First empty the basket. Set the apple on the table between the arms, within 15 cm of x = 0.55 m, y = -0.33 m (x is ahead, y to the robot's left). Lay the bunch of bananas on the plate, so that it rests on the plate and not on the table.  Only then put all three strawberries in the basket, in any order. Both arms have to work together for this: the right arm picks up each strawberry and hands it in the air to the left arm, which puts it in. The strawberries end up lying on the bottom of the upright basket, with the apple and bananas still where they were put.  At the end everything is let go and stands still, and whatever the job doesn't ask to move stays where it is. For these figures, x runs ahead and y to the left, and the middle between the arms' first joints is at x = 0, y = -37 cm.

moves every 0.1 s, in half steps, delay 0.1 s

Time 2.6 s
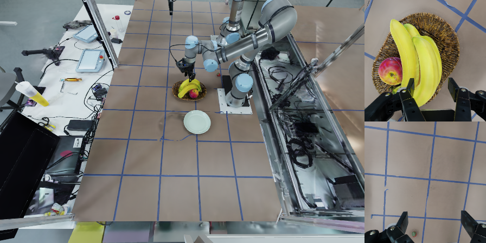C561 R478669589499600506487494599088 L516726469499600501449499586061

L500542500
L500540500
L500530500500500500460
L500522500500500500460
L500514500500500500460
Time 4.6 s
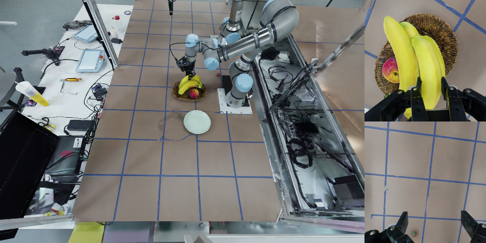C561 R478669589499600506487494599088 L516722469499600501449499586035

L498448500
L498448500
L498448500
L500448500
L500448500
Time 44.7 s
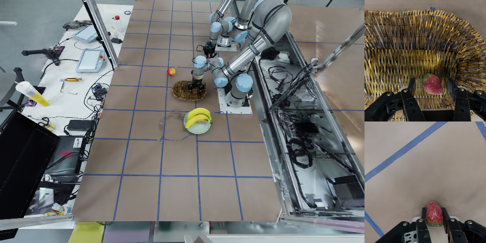C561 R568755564500600500416500554028 L533752458500600500600500501058

R500470500500500500473 L502466500
R498464498 L498456500
R498460498 L498450500
R498462498 L498452500
R498470498 L498464500
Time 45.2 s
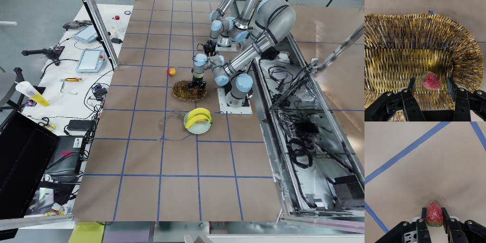C561 R568752564500600500416500554028 L533748458501600500600499501058

R498480498 L498476500
R498488498 L498486500
R498492500 L498492500
R498496500 L498494500
R498496500 L498496500
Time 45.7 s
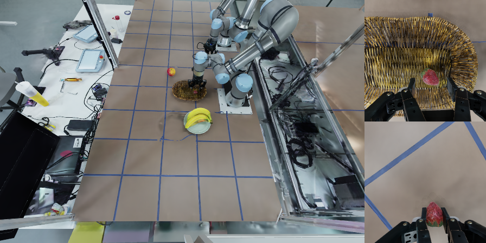C561 R568749564500600500416500554028 L533745458501600500600499501058

hold
hold
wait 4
R496498492498504498490
R484488470490512496490
R465474438478526492490
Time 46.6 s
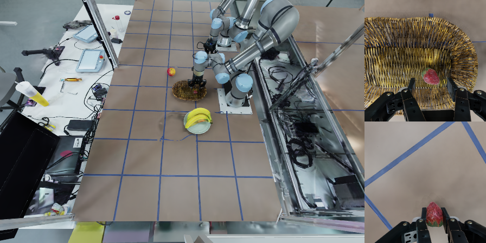C561 R568748563500600499417500555028 L533744458500600500600500501058

R439452403464542488490
R412426369450558485490
R384398343438570479490
R360370328430580473490
R384390363444562477490
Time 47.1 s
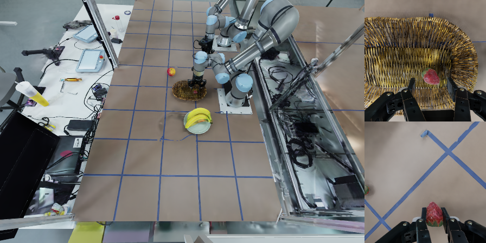C561 R558740548504598479432518571028 L533744458500600500600500501058

R368370366440564473490
R356348370436564467490
R341322372430566463490
R371354403444552469490
R369344416442548467490
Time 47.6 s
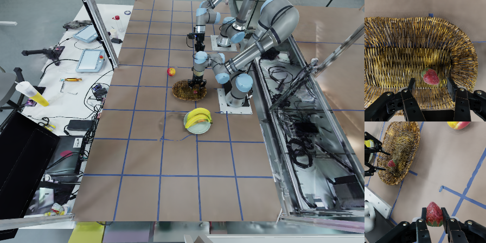C561 R537719526504584446465552578028 L533744458500600500600500501058

R373342429444542467490
R375340441446540467490
R387352453450534471490
R414384469462524476490
R442422481474516484490
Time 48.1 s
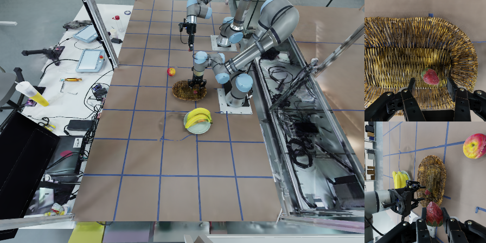C561 R518695515502564424492576564028 L533744458501600500600499501058

R466454490486508490490
R482478494492504496490
R492490498
R496498498
R498500500
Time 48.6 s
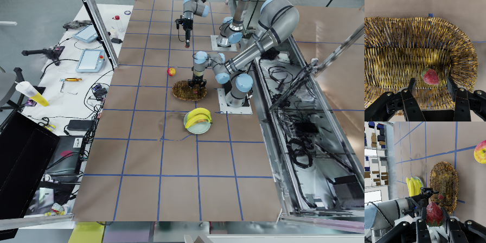C561 R512688514501557418499582557028 L533744458501600500600499501058

hold
L498496506502500500500
L490490522510502500500
L481476550524504498500
L467456582538506498500
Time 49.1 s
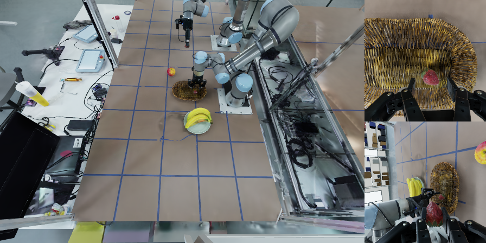C561 R512688514501557418499582557028 L533744459501600502600499501058

L457432614552506497500
L450402641566506497500
L442372659576504497500
L438342671582502499500
L436314673586500499500
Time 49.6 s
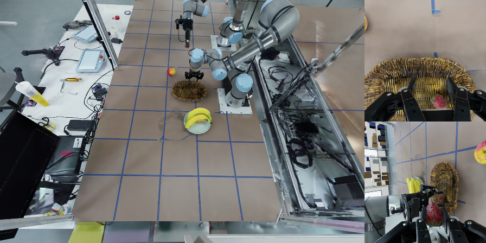C561 R512688514501557418499582557028 L526731480503594533600498497058

L450348633566500499500
L451334625566498501500
L451326617564496501500
L449312613566494501500
L451312601562492501500
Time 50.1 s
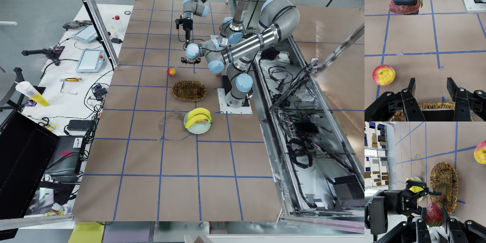C561 R512688514501557418499582557028 L519708499503578563600499497058

L457332583554492501500
L467368560540492502500
L476412538526494502500
L484448520516496502500
L492472510508498502500
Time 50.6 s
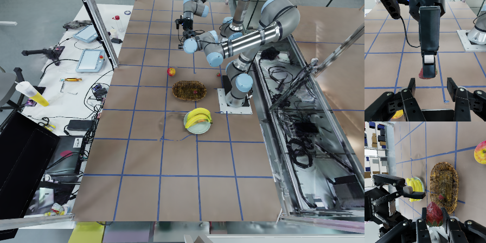C561 R512688514501557418499582557028 L513686511500559580600499501058

L496486504
L496492502
L498496500
hold
hold
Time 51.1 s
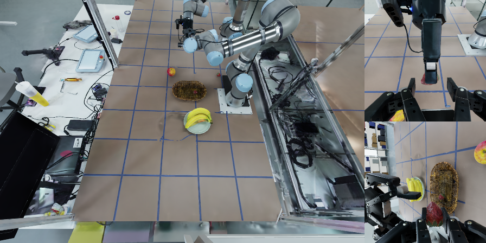C561 R512688514501557418499582557028 L512683512499557582600500501058

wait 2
L500508510
L500516518
L500522528
L502530536
L502526532
L502524530
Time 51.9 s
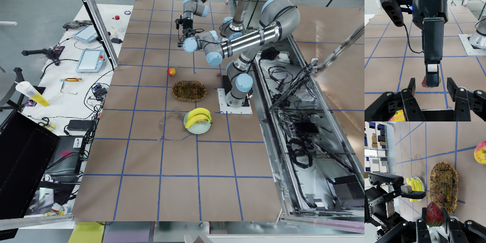C561 R512688514501557418499582557028 L512685514499557582600501501058

L502522526
L502518522500500498460
L502514516500500498460
L502510512500500498460
L502508508
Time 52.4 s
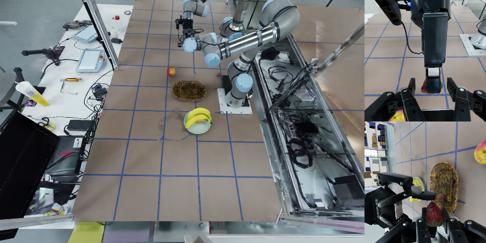C561 R512688514501557418499582557028 L512687517499557582600500501055

L502506506500500498460
L502506506500502500463
R502498498500500498527 L502506506500502500468
R502496500500500498527 L502506506500502500468
R504496500500500498527 L502506504500502500468
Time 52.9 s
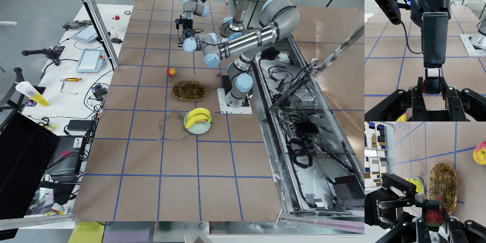C561 R512688514501558418499582558028 L512688518499557582600500501032

R502494500500500500527 L502504504
R502490508500500500524 L502504504
R500490516500500500508 L502504502
R500486522
R498484524
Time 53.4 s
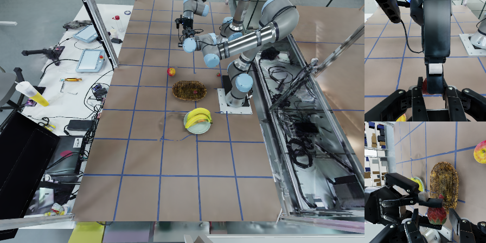C561 R512687515501557418499582557055 L512688518499557582600500501032

R498484524
R498484524
R498486522
R498488520
R498484524 L500492490
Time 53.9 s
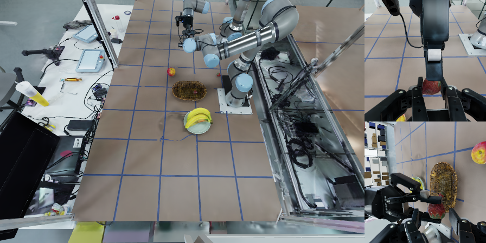C561 R512685518501557418499582557054 L512689519500557582600500501032

R498482530 L500484480
R498478534 L500478470
R498480532 L498476470
R500484524 L498480476
R500490516 L498486484
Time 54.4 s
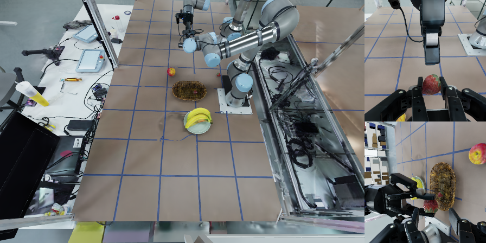C561 R512682522501557418499582557054 L512687516500557582600500500032

R500494508 L498492490
R500498504 L498494494
L498496496
L498496498
hold
